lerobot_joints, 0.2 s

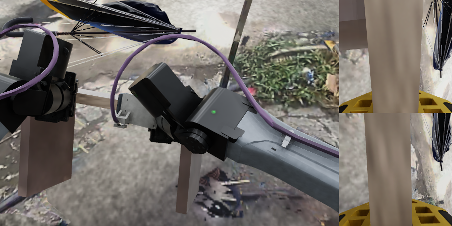R joints 54 100 94 -44 20 -40, 317 32 238, 63 28 -72, 77 -16 61, 22. L joints -20 81 79 -54 -21 -97, 354 242 248, 62 15 -77, 78 -17 60, 22. Camera 3 -1 704, 55 2 -83, 1 -100 -2
{"right_j1.pos": 54.2, "right_j2.pos": 100.2, "right_j3.pos": 94.3, "right_j4.pos": -44.5, "right_j5.pos": 20.5, "right_j6.pos": -39.5, "right_grip.pos": 24, "left_j1.pos": -20.1, "left_j2.pos": 80.7, "left_j3.pos": 79.3, "left_j4.pos": -53.5, "left_j5.pos": -20.9, "left_j6.pos": -96.9, "left_grip.pos": 23}

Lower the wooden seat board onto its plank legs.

{"right_j1.pos": 55.9, "right_j2.pos": 95.3, "right_j3.pos": 90.2, "right_j4.pos": -35.4, "right_j5.pos": 27.8, "right_j6.pos": -47.2, "right_grip.pos": 0, "left_j1.pos": -22.5, "left_j2.pos": 74.6, "left_j3.pos": 76.9, "left_j4.pos": -45.3, "left_j5.pos": -25.2, "left_j6.pos": -96.0, "left_grip.pos": 0}
